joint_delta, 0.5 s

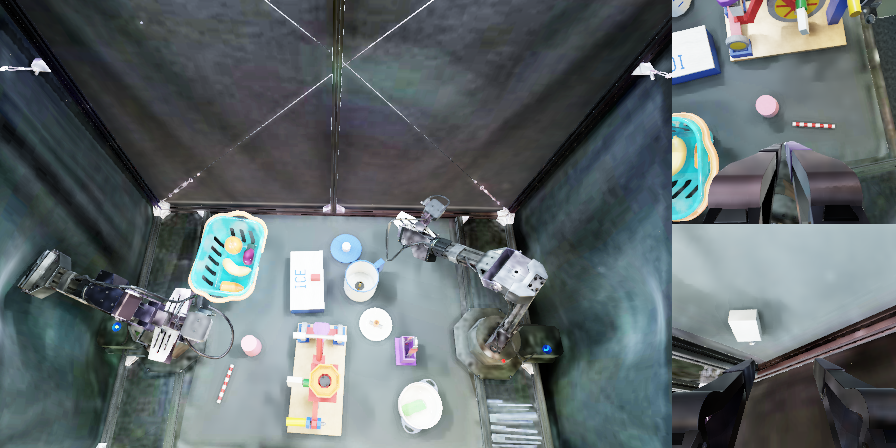R joints -42 11 25 -43 60 116, 338 -286 72, 46 -39 -80, 68 73 3, 47. L joints -20 -46 23 3 90 -10, -50 297 305, -7 -39 -92, -98 19 0, 0. Camera -229 5 1247, 44 -1 -90, 2 -100 2

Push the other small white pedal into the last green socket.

R520534528387519583501
